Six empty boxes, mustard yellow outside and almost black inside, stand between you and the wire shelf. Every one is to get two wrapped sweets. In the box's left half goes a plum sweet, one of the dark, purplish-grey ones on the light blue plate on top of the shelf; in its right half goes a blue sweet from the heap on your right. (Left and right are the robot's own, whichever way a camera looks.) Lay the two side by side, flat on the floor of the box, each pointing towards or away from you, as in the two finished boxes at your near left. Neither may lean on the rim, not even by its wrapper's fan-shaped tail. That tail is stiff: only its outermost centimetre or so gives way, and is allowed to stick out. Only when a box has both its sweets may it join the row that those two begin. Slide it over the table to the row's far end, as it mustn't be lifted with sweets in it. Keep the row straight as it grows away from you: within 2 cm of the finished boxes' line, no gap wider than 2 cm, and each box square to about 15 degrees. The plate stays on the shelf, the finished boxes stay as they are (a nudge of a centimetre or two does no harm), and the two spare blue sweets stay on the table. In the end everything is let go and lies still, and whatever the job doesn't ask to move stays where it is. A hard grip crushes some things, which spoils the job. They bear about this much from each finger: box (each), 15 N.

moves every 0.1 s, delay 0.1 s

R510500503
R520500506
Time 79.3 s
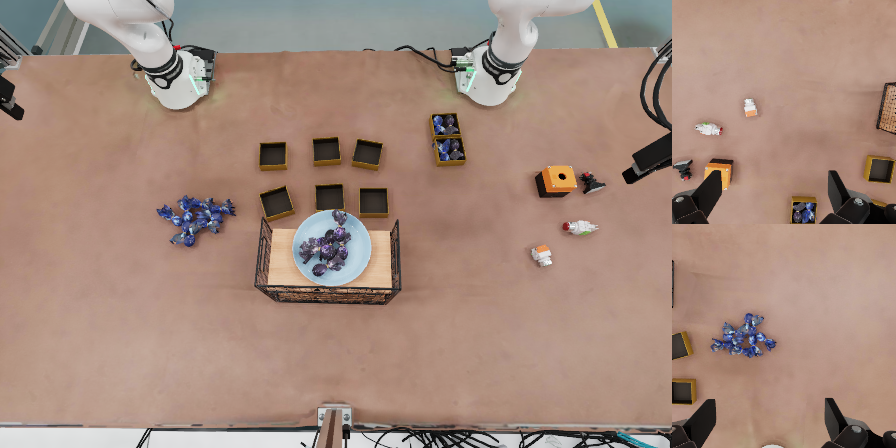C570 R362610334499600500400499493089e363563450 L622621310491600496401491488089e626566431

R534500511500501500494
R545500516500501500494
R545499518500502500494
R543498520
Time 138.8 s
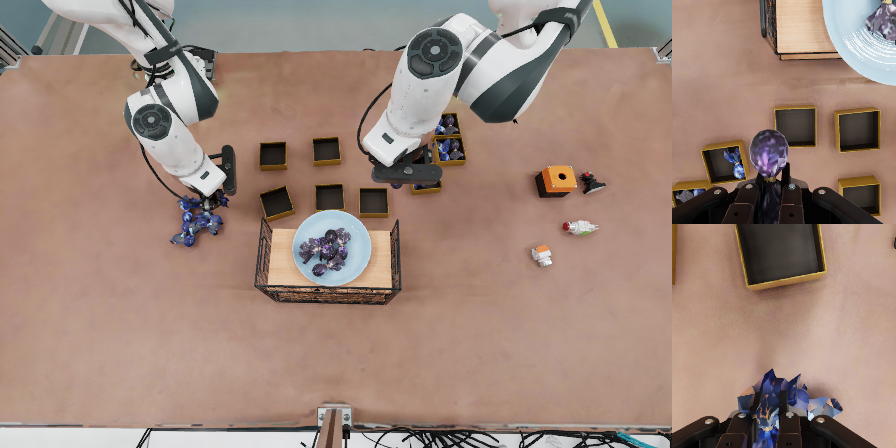C570 R415714345500600500516500401018e373570423 L533672343499600507400499504015e612570422

L541527532497498499490
L538531530497498499490
L537533529497498500490
L536535526497498500490
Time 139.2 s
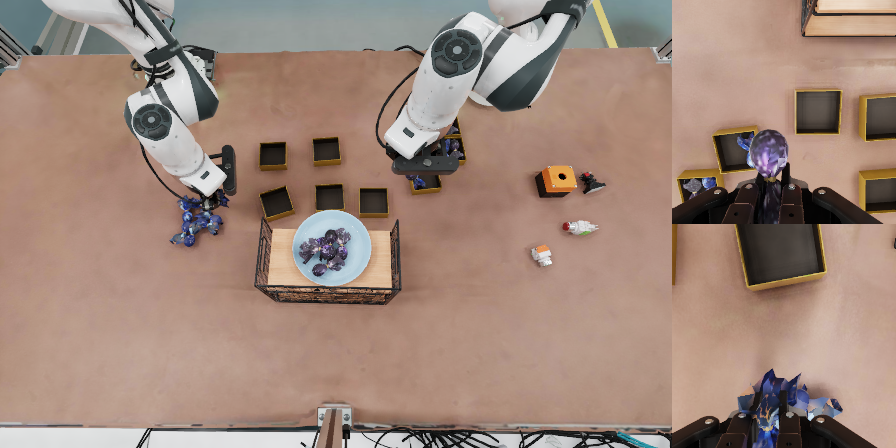C570 R415714345500600500516500401018e373570423 L543680352499600508400499502015e614567432

L535537524497498500490
L534538522497499499490
L532539521497499499490
L530540520498499499490
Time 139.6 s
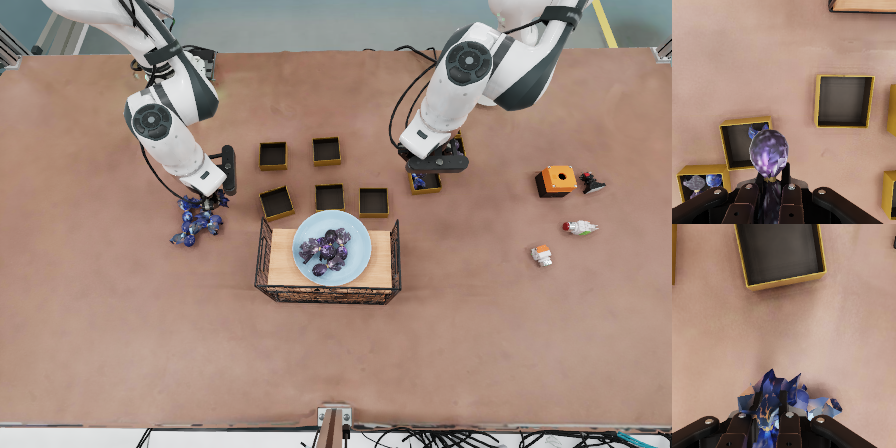C570 R415713345500600500516500401018e373570423 L551691359499600509400499499015e614565437

L528541519
L527542519498499500490
L524541517
L520539515498499501490
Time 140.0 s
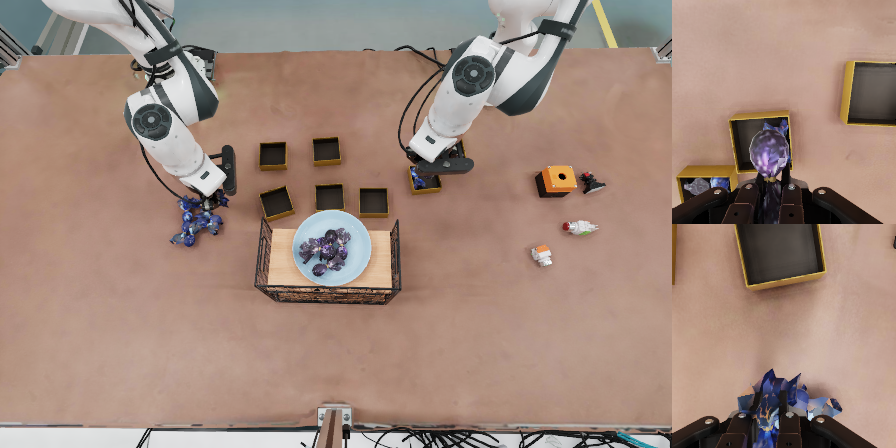C570 R415714345500600500516500401018e373570423 L559702364500600509400500497015e614565437

L516535513
L512531510499500501490
L509526508
L507523506
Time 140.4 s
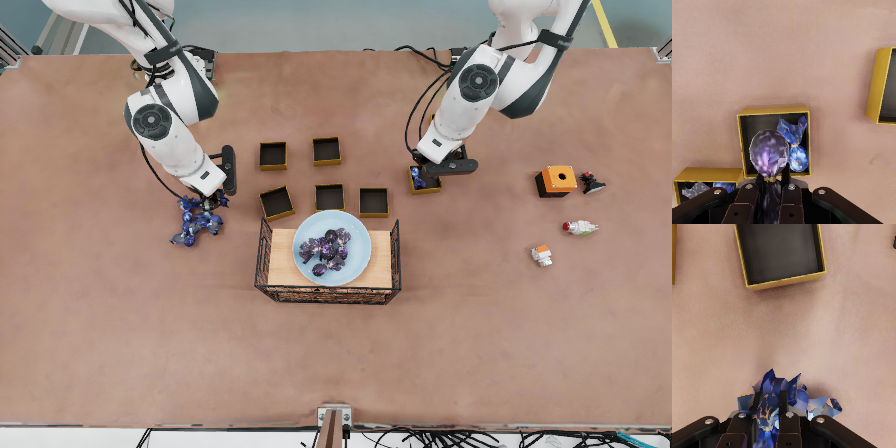C570 R415714345500600500516500401018e373570423 L564710368499600509400500494015e615565435

L506520504
L506518503499501499490
L506517503
L506517503
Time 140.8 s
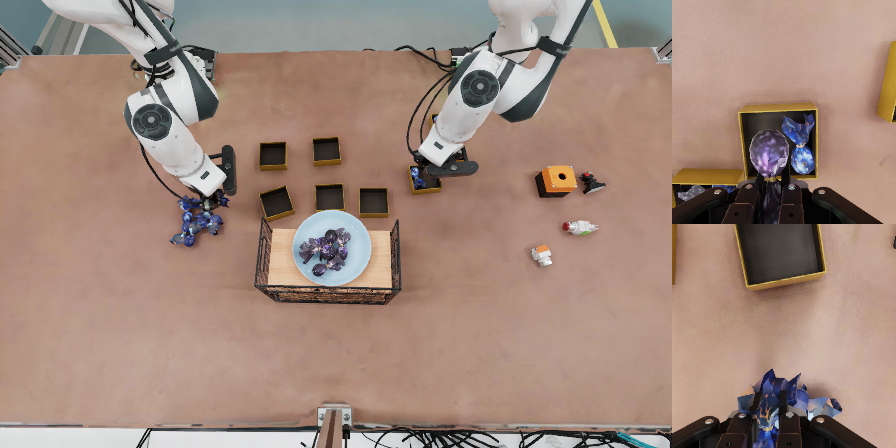C570 R415714345500600500516500401017e373570423 L565714370499599511400499494015e615566433

L505517503
L505516503
L503513502
L502511501
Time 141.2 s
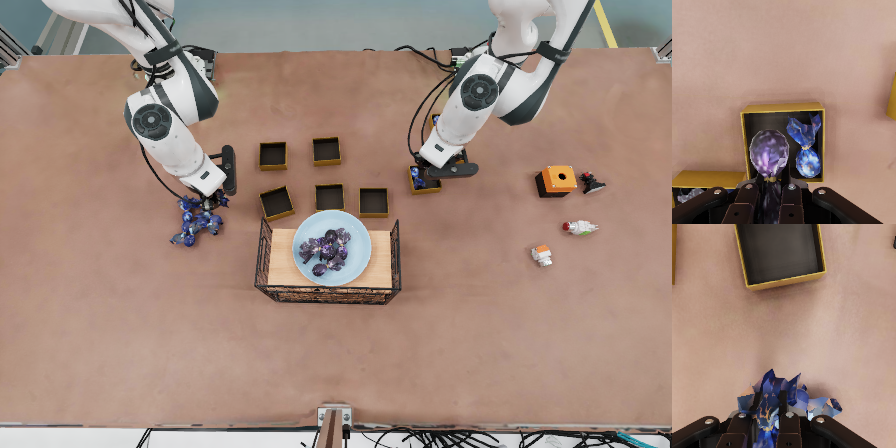C570 R415714345500600500516500401017e373570423 L566717370499599511400500493015e615566431

L502509501
L502508501
L502508501
L502508501
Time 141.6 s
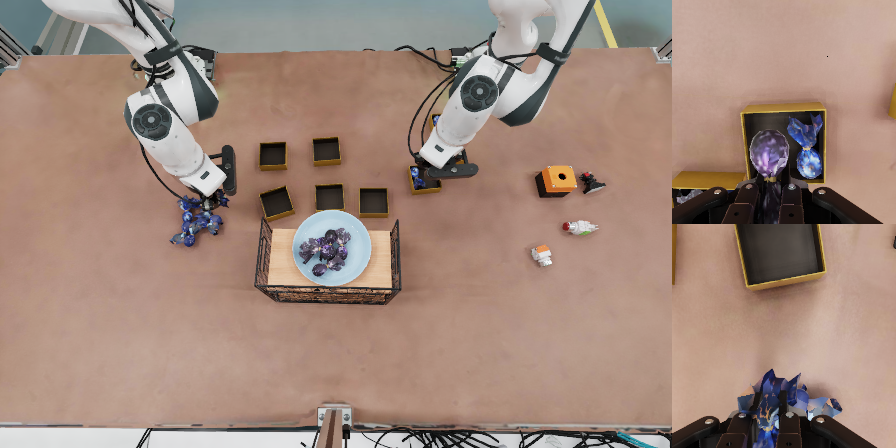C570 R415714345500600500516500401017e373570423 L566717370499599511400500493015e615567430

L501507501
L500505502
L499502501
hold
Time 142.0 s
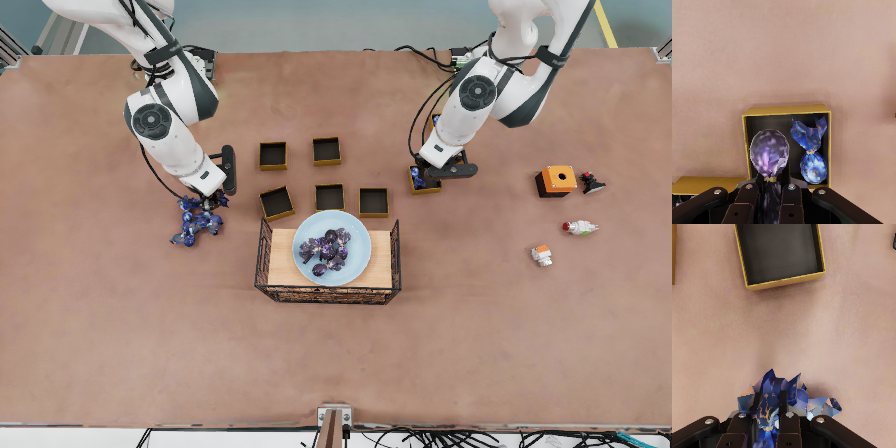C570 R415713345500600500516500401017e373570423 L567719371500600509400500494015e615567429

hold
hold
hold
hold
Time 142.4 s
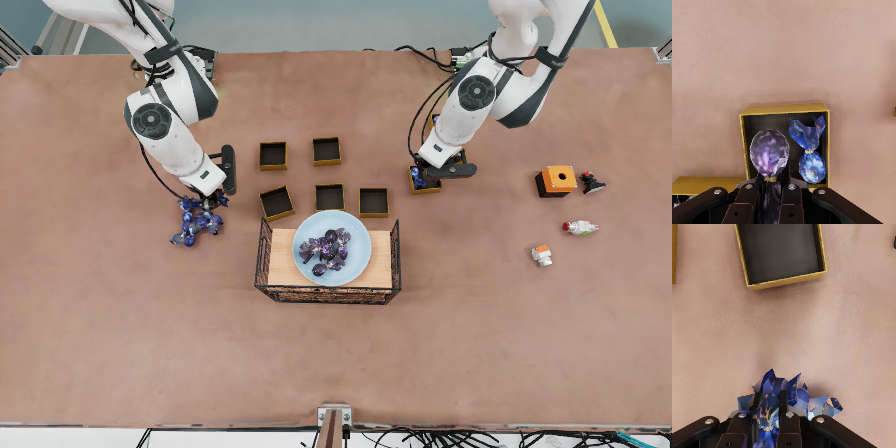C570 R415713345500600500516500401017e373570423 L567719371500600509400500495015e616567429

hold
L500504499500497500490
L499510499501495500490
L499515500501496500490
L499519500501497501490
L500520500
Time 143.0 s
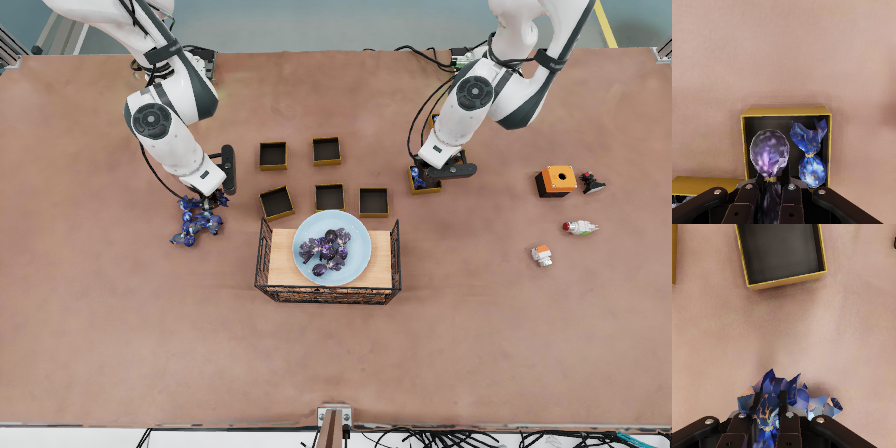C570 R415713345500600500516500401017e373570423 L567721371500600508400501491015e616568427

L501520501
L503519501
L504518502
L504518502
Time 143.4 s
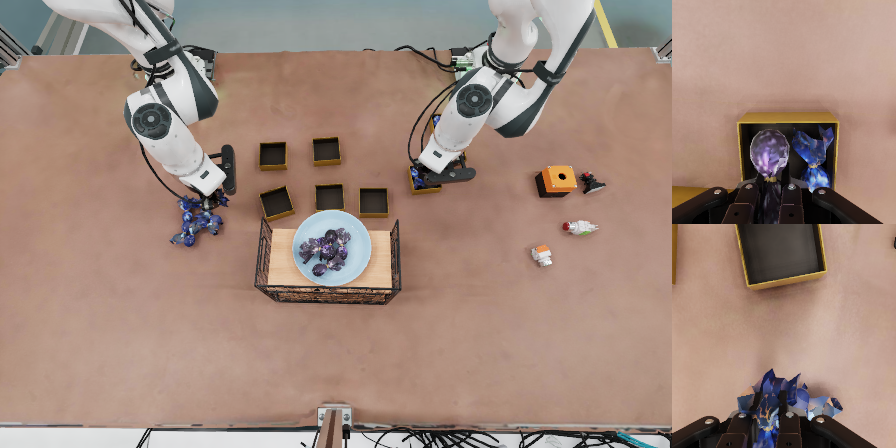C570 R415713345500600500516500401017e373570423 L567725370499600509400500490015e617570422

L505518503
L503514503
L501510503
L500506503
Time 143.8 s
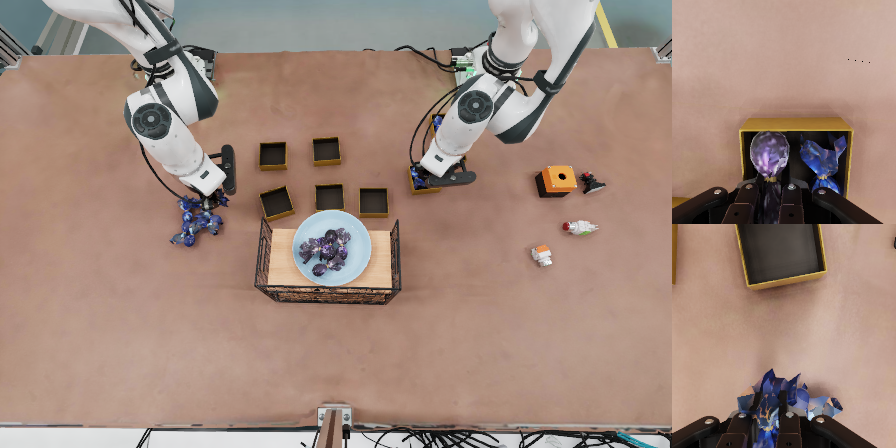C570 R415713345500600500516500401017e373570423 L569729370498600509401499490015e617571418

L500503502
L500502501
L501502501
L501502501
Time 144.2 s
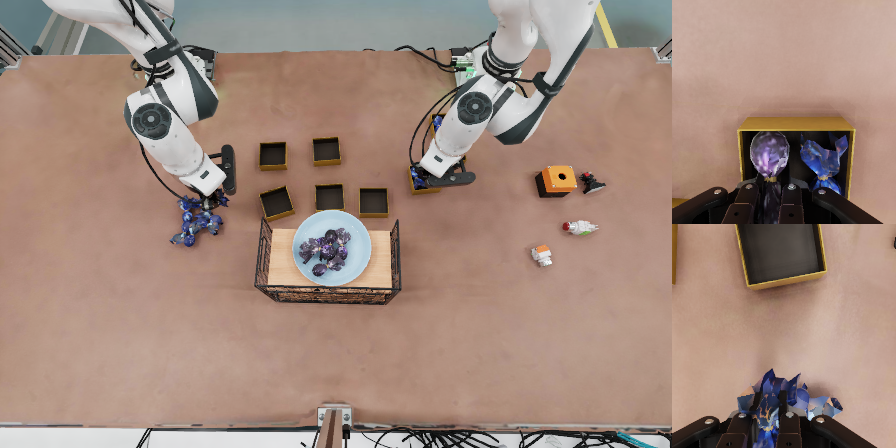C570 R415713345500600500516500401017e373570423 L569730371498600509401499490015e617572417

hold
L500501501501500500514
L500501500501500500508
L500501500501500500508
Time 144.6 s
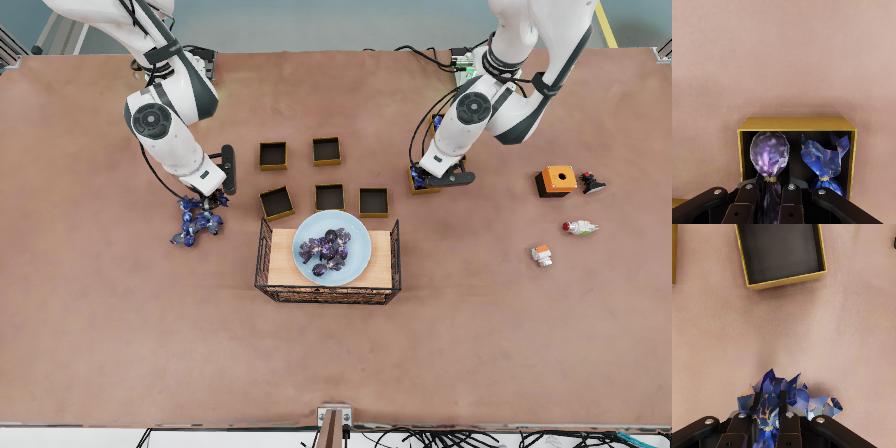C570 R415713345500600500516500401017e373570423 L569730371499600509400500490018e617572417

hold
hold
hold
hold
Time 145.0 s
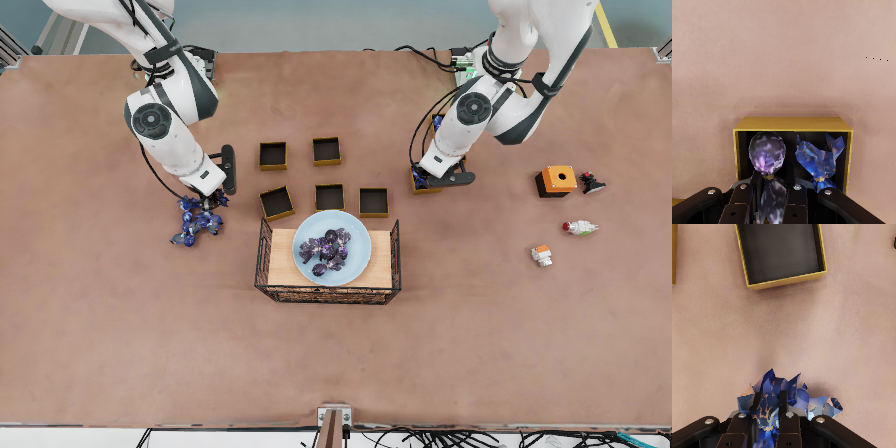C570 R415713345500600500516500401017e373570423 L569730371499600510401500490023e617572417

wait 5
R511499500500504500490 L500497498
R521497500500509500490 L500495497500499500500
R535495500500514500490 L503494498
R545494499500518500490 L507493499500500500500
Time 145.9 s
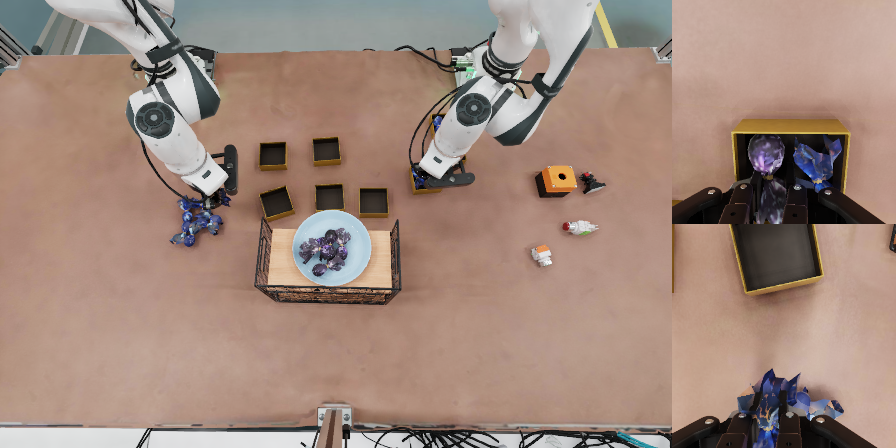C570 R417713345500600499511499401017e374570423 L568730370499600510401500490023e617572417

R541496498501516500490 L510493500
R543498497501517501490 L516493501500502500500
R543500496502518501490 L521493501500503500500
R539503495502516501490 L522492503500503500500
